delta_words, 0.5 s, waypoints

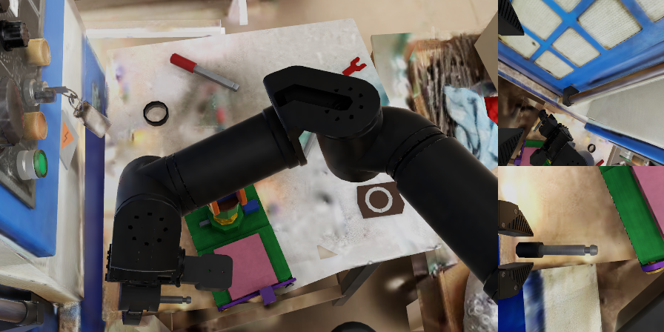R -194 1021 169, -26 97 1, -1 0 -100, 34. L -209 511 -73, -32 84 44, 81 0 59, 108. Camera 1039, 0 93 37, 100 0 0

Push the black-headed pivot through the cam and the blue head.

R left 1 tipaway 0 close 34 L open 1
